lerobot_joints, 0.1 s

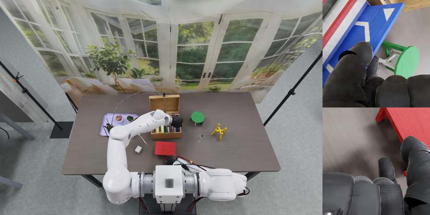R joints -80 -54 18 -119 96 -15 -77, 278 -9 55, 91 29 -29, 30 1 95, 24, tips 12 -125 194, 13 -162 191, -2 -123 118, 10 -123 107, 24 -120 99. L joints 20 -77 10 -61 93 -24 20, 538 -81 122, 42 3 -91, 6 -100 -1, 1, tips -9 134 190, -14 145 187, -28 122 116, -12 121 111, 6 120 103. Camera -180 16 1365, 57 1 -82, -1 -100 -2
{"right_j1.pos": -80.2, "right_j2.pos": -54.5, "right_j3.pos": 18.3, "right_j4.pos": -118.9, "right_j5.pos": 95.8, "right_j6.pos": -14.5, "right_j7.pos": -77.5, "right_grip.pos": 26, "right_thumb_x.pos": 11.5, "right_thumb_y.pos": -124.7, "right_thumb_z.pos": 194.5, "right_index_x.pos": 13.3, "right_index_y.pos": -162.4, "right_index_z.pos": 190.7, "right_middle_x.pos": -2.5, "right_middle_y.pos": -122.7, "right_middle_z.pos": 118.3, "right_ring_x.pos": 10.0, "right_ring_y.pos": -123.2, "right_ring_z.pos": 107.3, "right_little_x.pos": 23.6, "right_little_y.pos": -120.4, "right_little_z.pos": 99.1, "left_j1.pos": 19.5, "left_j2.pos": -76.6, "left_j3.pos": 10.3, "left_j4.pos": -60.6, "left_j5.pos": 93.1, "left_j6.pos": -23.9, "left_j7.pos": 20.4, "left_grip.pos": 1, "left_thumb_x.pos": -9.3, "left_thumb_y.pos": 134.3, "left_thumb_z.pos": 189.7, "left_index_x.pos": -14.4, "left_index_y.pos": 145.0, "left_index_z.pos": 187.1, "left_middle_x.pos": -27.5, "left_middle_y.pos": 122.3, "left_middle_z.pos": 116.4, "left_ring_x.pos": -11.9, "left_ring_y.pos": 120.5, "left_ring_z.pos": 111.2, "left_little_x.pos": 6.1, "left_little_y.pos": 119.6, "left_little_z.pos": 103.5}

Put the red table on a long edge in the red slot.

{"right_j1.pos": -80.2, "right_j2.pos": -54.5, "right_j3.pos": 18.3, "right_j4.pos": -118.9, "right_j5.pos": 95.8, "right_j6.pos": -14.5, "right_j7.pos": -77.5, "right_grip.pos": 25, "right_thumb_x.pos": 11.5, "right_thumb_y.pos": -124.6, "right_thumb_z.pos": 194.5, "right_index_x.pos": 13.3, "right_index_y.pos": -162.5, "right_index_z.pos": 190.7, "right_middle_x.pos": -2.5, "right_middle_y.pos": -122.7, "right_middle_z.pos": 118.3, "right_ring_x.pos": 10.0, "right_ring_y.pos": -123.2, "right_ring_z.pos": 107.3, "right_little_x.pos": 23.6, "right_little_y.pos": -120.4, "right_little_z.pos": 99.1, "left_j1.pos": 20.2, "left_j2.pos": -77.3, "left_j3.pos": 10.5, "left_j4.pos": -59.6, "left_j5.pos": 93.4, "left_j6.pos": -23.3, "left_j7.pos": 20.6, "left_grip.pos": 15, "left_thumb_x.pos": -10.0, "left_thumb_y.pos": 133.5, "left_thumb_z.pos": 190.2, "left_index_x.pos": -14.4, "left_index_y.pos": 145.2, "left_index_z.pos": 187.2, "left_middle_x.pos": -27.5, "left_middle_y.pos": 122.3, "left_middle_z.pos": 116.4, "left_ring_x.pos": -11.9, "left_ring_y.pos": 120.5, "left_ring_z.pos": 111.2, "left_little_x.pos": 6.1, "left_little_y.pos": 119.5, "left_little_z.pos": 103.5}
